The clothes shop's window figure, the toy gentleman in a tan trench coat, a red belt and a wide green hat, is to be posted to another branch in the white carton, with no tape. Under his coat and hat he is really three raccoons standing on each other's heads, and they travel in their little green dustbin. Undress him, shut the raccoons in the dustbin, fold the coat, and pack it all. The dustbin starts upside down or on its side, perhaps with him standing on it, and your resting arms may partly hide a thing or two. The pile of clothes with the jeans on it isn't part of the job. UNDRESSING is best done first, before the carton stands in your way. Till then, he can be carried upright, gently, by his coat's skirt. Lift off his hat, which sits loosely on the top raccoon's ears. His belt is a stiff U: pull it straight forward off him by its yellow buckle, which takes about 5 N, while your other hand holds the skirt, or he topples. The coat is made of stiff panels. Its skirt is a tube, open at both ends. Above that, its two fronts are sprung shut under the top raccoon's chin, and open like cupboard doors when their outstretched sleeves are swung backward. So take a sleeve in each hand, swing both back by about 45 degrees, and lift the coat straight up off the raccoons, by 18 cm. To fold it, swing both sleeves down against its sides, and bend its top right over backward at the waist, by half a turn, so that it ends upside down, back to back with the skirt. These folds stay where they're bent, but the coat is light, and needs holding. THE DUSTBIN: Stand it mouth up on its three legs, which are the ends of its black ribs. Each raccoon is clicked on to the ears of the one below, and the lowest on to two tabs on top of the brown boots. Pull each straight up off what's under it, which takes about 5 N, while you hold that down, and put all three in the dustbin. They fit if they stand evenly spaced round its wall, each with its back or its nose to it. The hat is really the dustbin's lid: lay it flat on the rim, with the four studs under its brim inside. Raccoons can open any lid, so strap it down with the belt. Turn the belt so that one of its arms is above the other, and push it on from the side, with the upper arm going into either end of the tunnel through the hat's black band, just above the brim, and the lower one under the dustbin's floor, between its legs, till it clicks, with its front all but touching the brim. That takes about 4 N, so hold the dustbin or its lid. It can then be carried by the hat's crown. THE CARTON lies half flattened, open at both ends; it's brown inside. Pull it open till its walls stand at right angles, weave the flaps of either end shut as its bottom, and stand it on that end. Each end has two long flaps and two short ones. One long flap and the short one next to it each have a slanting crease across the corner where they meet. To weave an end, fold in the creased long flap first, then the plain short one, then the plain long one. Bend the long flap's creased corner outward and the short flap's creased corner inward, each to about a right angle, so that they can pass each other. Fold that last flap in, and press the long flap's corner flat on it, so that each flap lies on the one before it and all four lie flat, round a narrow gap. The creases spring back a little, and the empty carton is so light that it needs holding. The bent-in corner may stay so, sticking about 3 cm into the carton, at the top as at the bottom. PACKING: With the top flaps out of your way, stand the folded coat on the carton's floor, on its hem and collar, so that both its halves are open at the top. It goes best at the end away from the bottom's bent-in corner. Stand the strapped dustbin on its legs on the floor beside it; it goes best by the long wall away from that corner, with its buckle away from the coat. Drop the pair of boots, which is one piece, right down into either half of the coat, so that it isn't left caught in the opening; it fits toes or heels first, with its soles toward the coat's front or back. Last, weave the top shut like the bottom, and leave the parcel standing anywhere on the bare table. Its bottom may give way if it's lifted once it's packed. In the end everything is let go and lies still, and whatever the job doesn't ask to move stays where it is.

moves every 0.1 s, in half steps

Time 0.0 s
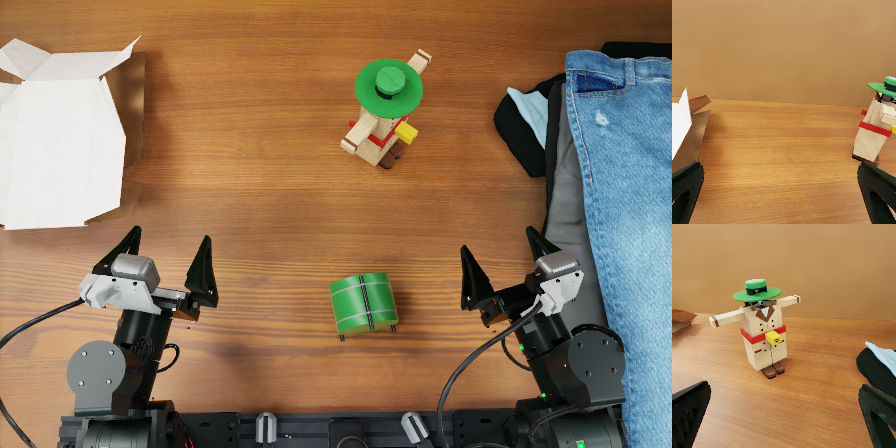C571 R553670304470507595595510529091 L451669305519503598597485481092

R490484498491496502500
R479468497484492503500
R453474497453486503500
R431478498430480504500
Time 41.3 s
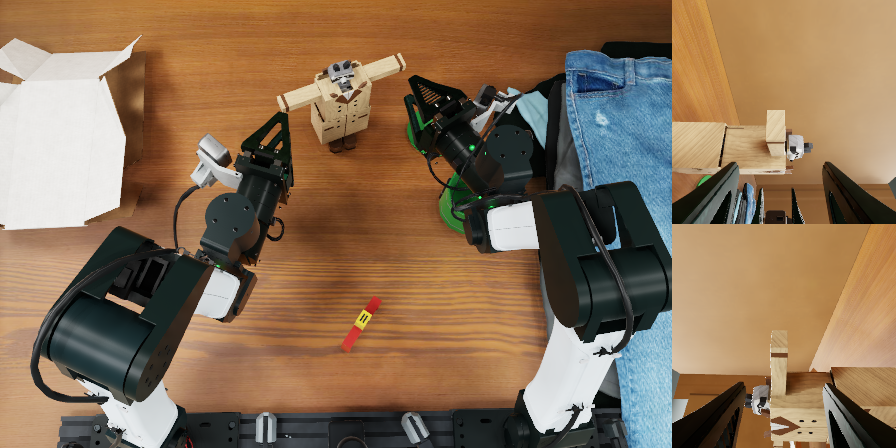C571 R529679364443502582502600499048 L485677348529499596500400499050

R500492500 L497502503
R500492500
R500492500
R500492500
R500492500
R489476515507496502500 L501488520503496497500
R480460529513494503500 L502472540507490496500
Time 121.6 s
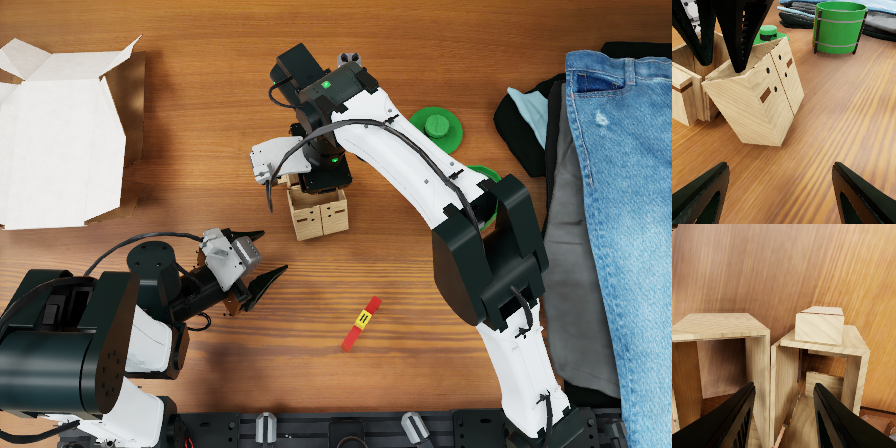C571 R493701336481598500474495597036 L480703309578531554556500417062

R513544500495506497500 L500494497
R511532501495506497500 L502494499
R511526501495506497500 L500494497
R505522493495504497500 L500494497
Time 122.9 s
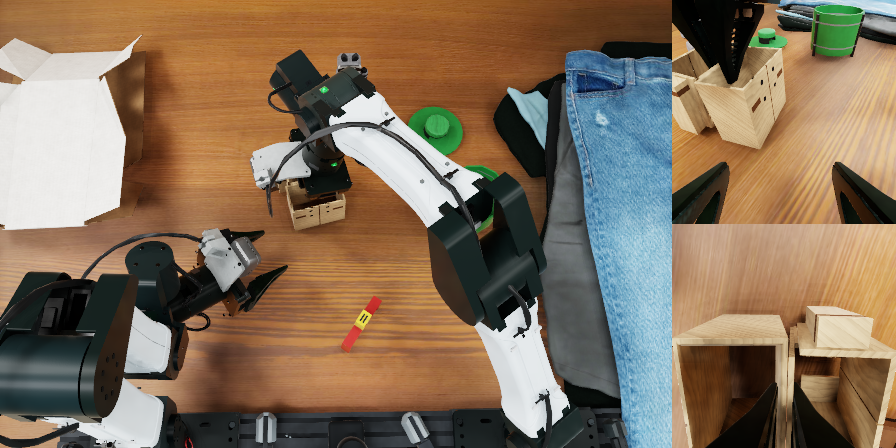C571 R493703335482598499474496597009 L480703309579530553556501417062

R504522492495502497494
R504522492495504497495
R504522492495504497495
R504522492495504497495
R504524492495504497504
R504524492495504497500
R504522492495504497500
R504522492495504497500
R505522493495504497500
R504522492495504497500
R504522492495504497500
R504522492495504497500
R504522492495504497500
R504524492495504497500
R504522492495504497500
R504522492495504497500
R504522492495504497500
R497484505501502502500
R490446516511500507500
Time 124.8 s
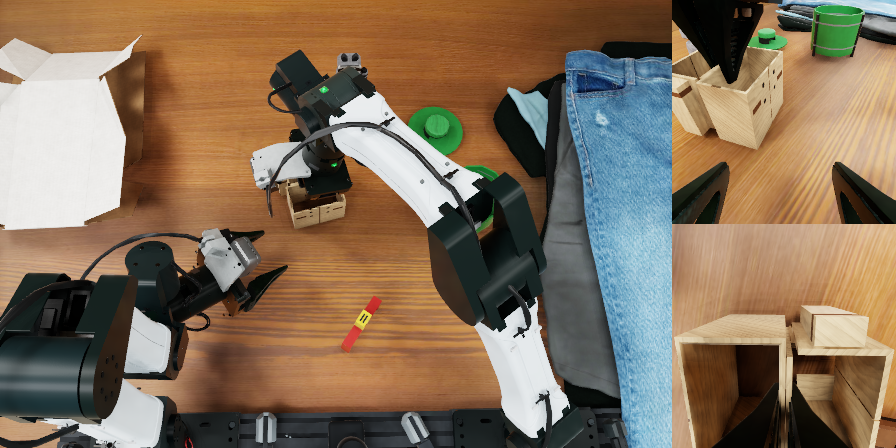C571 R493703335482598499474497597006 L480702309579530553556501417062

R491414520512500508500
R494388524513500510500
R507372520515502511500
R521368519515504511500
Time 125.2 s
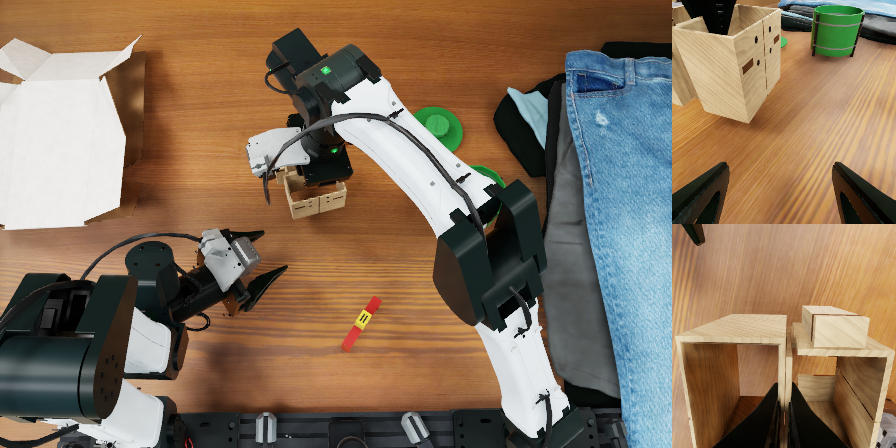C571 R493692335483598499473497596006 L480702309579530553556501417062

R551386486508510506500
R577396464507516505500
R602410441507520505500
R613426429507522505500
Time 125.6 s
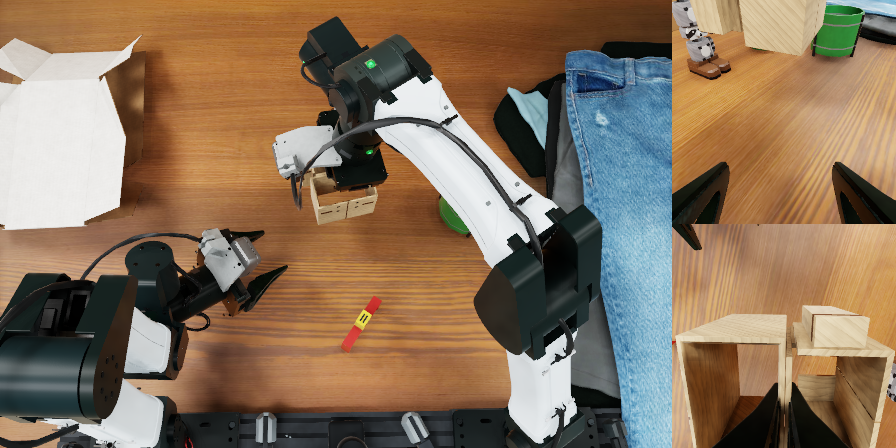C571 R503680328483598500477496597006 L480702309579530553556501417062

R623456423508522504500 L511478522508502504500
R628478419508520504500 L520454546517504504500
R631498414506522501500 L534426578519508507500
R628510416504520499500 L546418592513512510500
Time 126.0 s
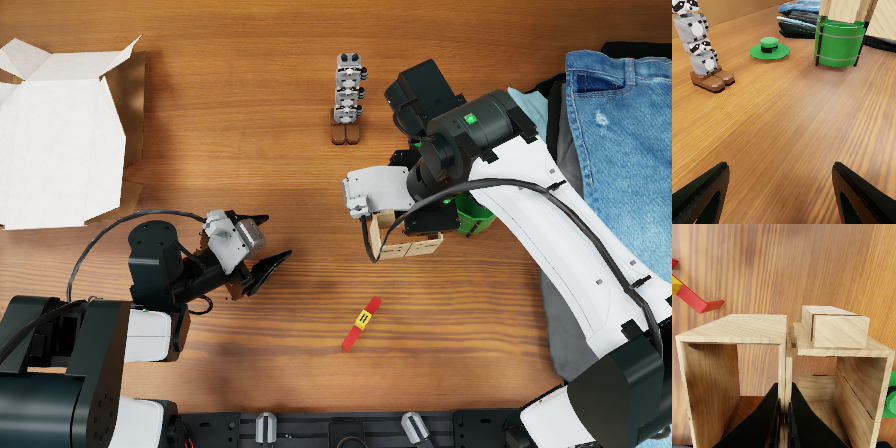C571 R527676311483598503489495599006 L483697315580532551553500415062

R607536431506518501500 L558418597509520508500
R590560446506514501500 L566420601508528506500
R568576459503510500500 L545436619510528502500
R556578467500508500500 L521456631513528497500
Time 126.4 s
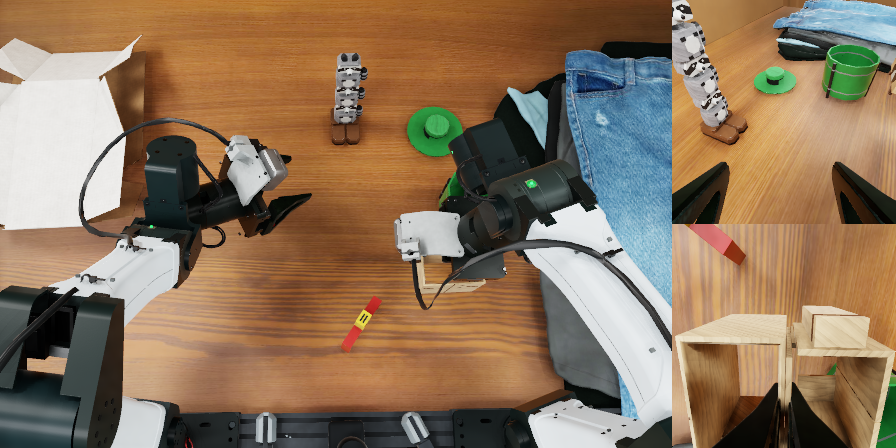C571 R541687302483598506497493600006 L490685334585534541544501410062

R534554482 L508480634514530488500
R521530488 L499492633516532482500
R510522497501502502500 L512506623514536476495
R507528499497502500500 L524516610513538471495
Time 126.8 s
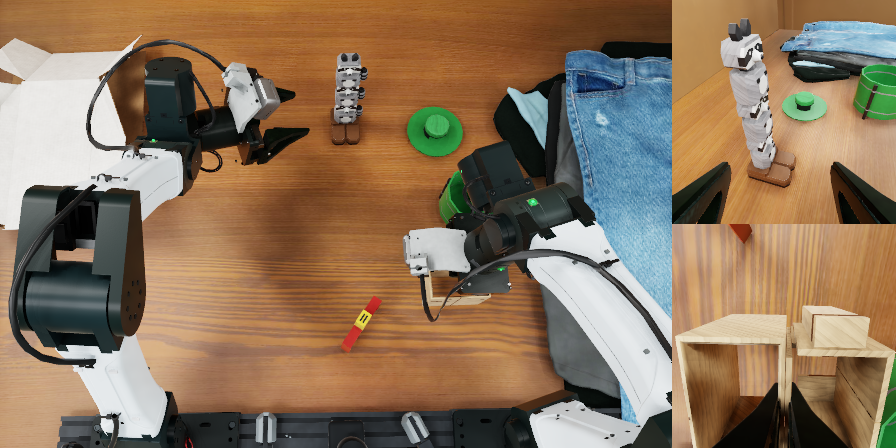C571 R544694299484599505497495600006 L491684358592523532532504405059

R504534499 L547524581510538471495
R504540499 L560530557504538473500
R505542496 L552526527495530481500
R505540496 L539522509491522486500
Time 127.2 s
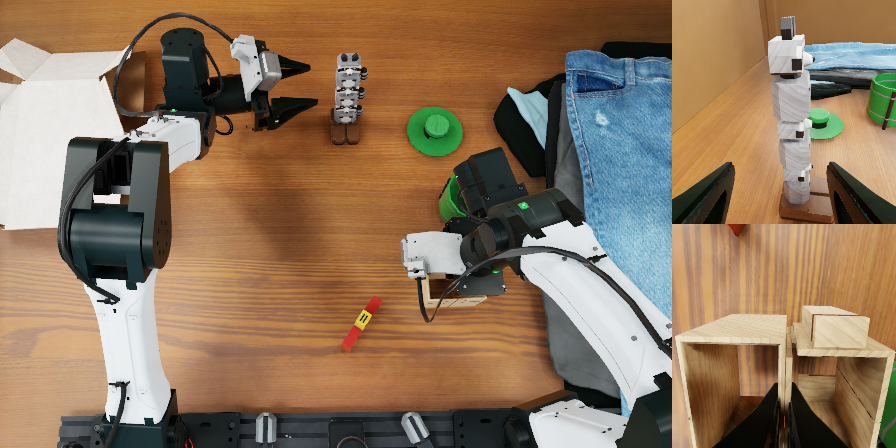C571 R544698300484599505497495600006 L495687370597510521520508402055

R505532496 L518528493488512492500
R505524496 L495542488485504497500
R501516492 L495544491486502499500
R497512487494502499500 L501544492487502500500
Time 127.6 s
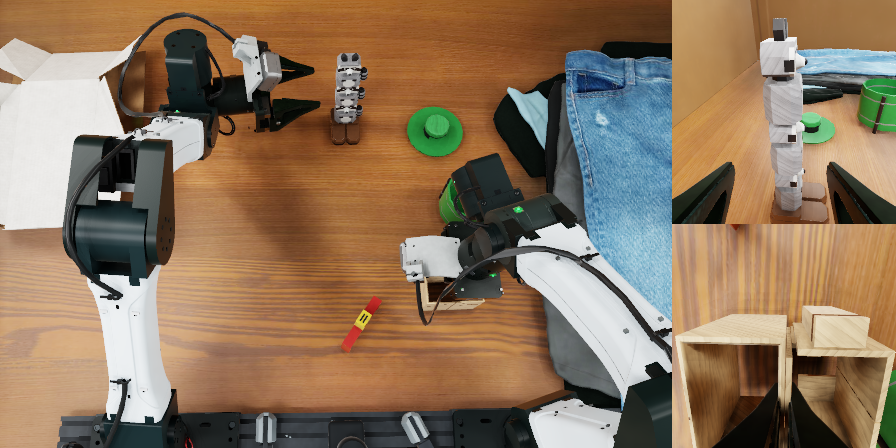C571 R544702299484599504497496600006 L496687369598508516516505401055

R498508488 L501540494490500501500
R498506491 L501538494490500501500
R499506496 L501538494492500499500
R499506496 L500536497493500501500
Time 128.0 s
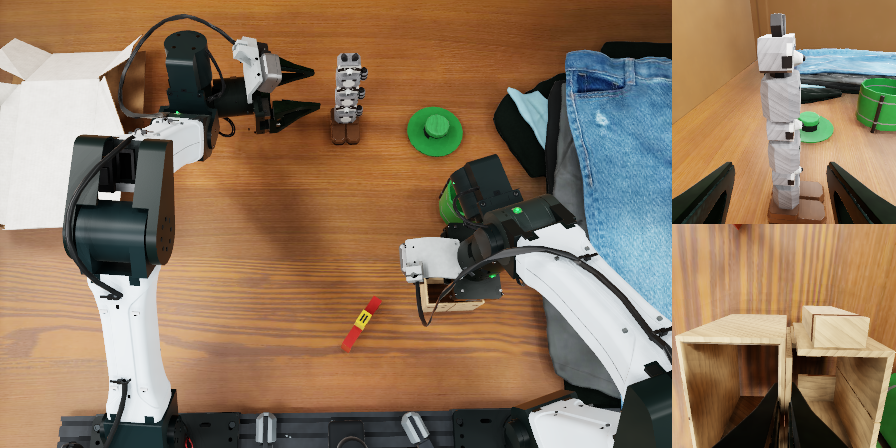C571 R544702299485599503497496600006 L496687368598508516516504401055

R499506496 L500534497493500501500
R499506496 L500534497493500501500
R499506496 L500534497493500501500
R499504496 L500534497493500501500
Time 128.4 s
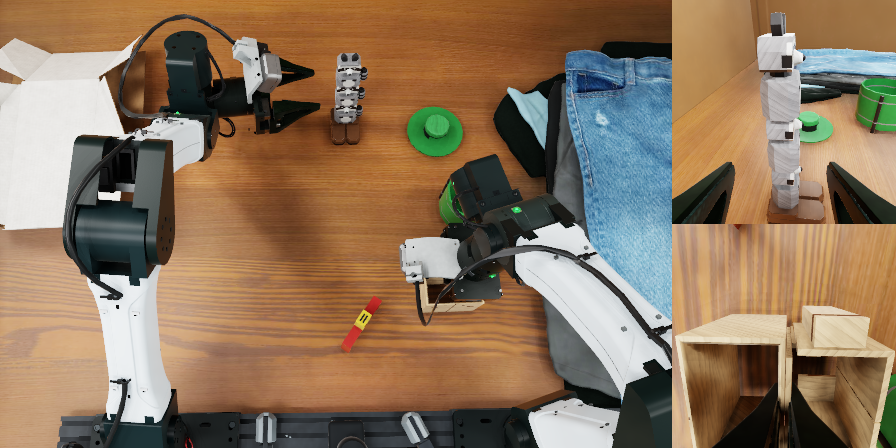C571 R544702299485599503497496600006 L496688368598508516516503401055

R499504496 L500534497493500501500
R499502496 L500534497493500501500
R499502496 L500534497493500501500
R499502496 L500532497493500501500
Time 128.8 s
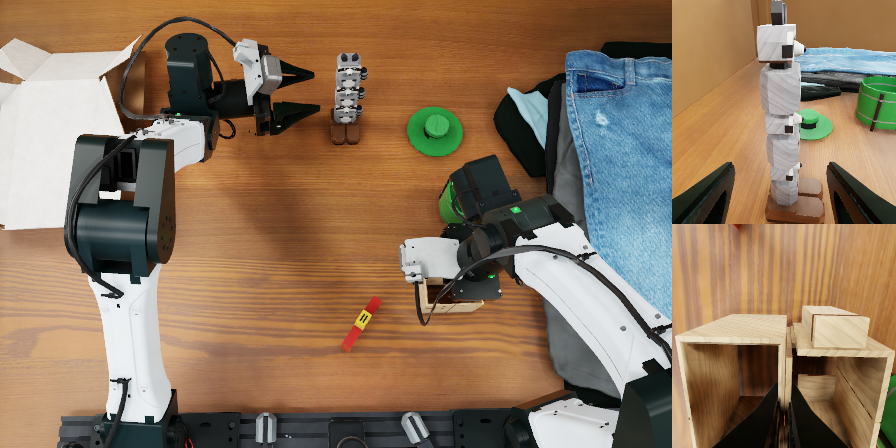C571 R544703299485599503498497600006 L496690368598508516516502401055

L502522499
L500510500
hold
hold
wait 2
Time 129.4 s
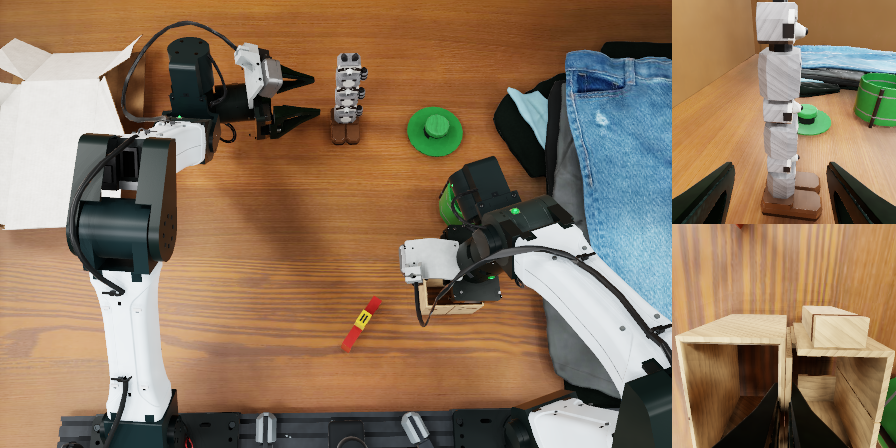C571 R544703298485599502498498600006 L496691368598509516516500401055

R498500501501500502518
R500500500501500502518
R500498500501500502511
hold
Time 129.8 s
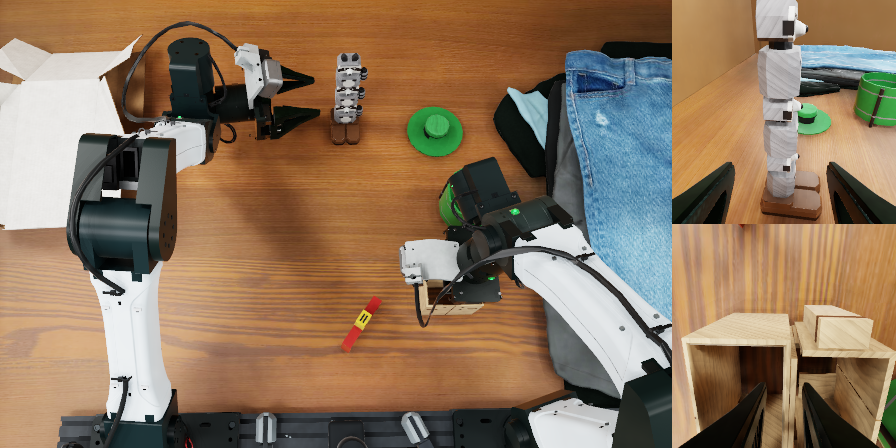C571 R544703298485599502498498600023 L496692368598509516516500401055

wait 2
L514494504503502500500
L528486505
R494480515508500504500 L543482517507500499500
R490462529515500506500 L552474527510498499500
R490444529515500506500 L569480526507500499500
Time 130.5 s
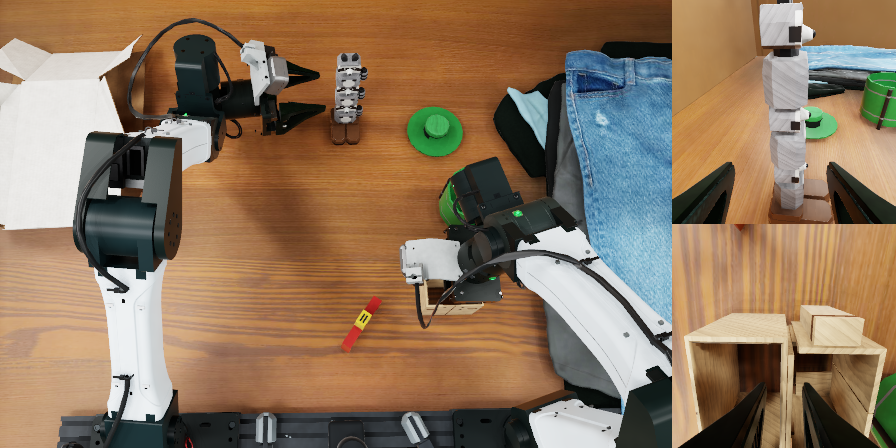C571 R544702298484599504498496600023 L498691369598508516516503401055

R492428528514500504500 L574488519
R495410522511502504508 L568492516
R498402520509506505508 L560492512
R495394528508524509522 L547488513
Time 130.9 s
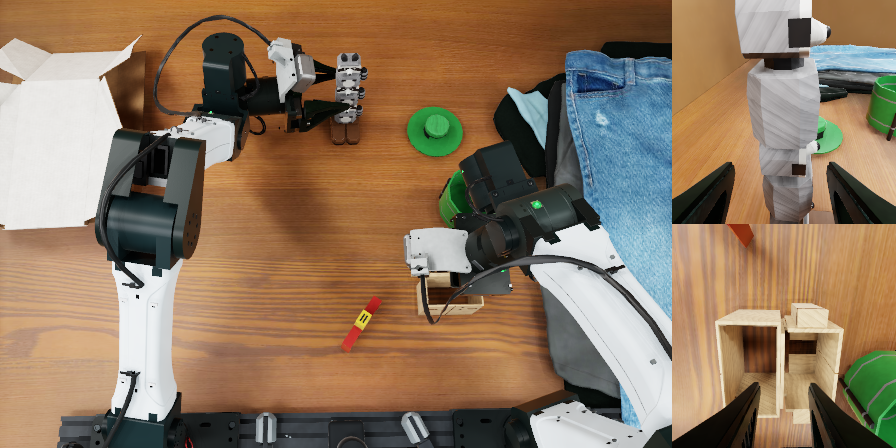C571 R543689299484598506499494600035 L508692371599509515514504401055

R491390533507540512519 L540484514
R485396541503560513509 L530484511
R482402544499576511500 L523484509
R485420541499572511500 L506500501499500498500
